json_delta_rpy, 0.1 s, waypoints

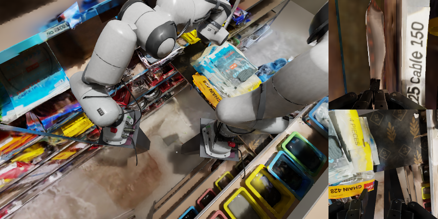R 295 -698 259, -13 21 -97, -86 -51 0, 39. L 682 -1 289, 70 71 -8, -7 -4 -100, 3. Camera -189 5 887, 33 3 -94, 12 -99 1

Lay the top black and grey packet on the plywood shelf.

{"right": {"position": {"x": 0.0, "y": -0.5, "z": -0.2}, "rotation": {"roll": 0.2, "pitch": 0.0, "yaw": -0.2}}, "left": {"position": {"x": 4.2, "y": -0.3, "z": -10.9}, "rotation": {"roll": -1.7, "pitch": 0.4, "yaw": -1.3}, "grip": 0.00}}
